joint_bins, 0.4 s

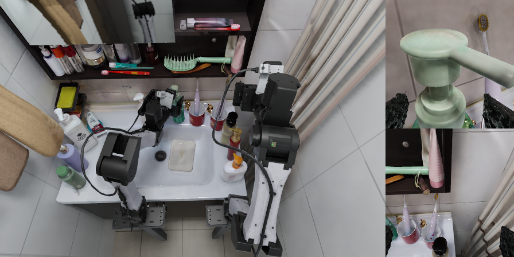R joints -10 64 108 -65 -4 -2, 265 -222 483, 93 -8 -37, -9 -100 0, 94. L joints -14 101 47 48 12 3, 478 36 197, 89 -44 -10, -44 -90 -3, 64. Camera -160 -32 946, 53 -1 -85, -2 -100 -1

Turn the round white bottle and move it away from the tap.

128 128 128 128 128 128 255 135 99 105 119 136 129 177
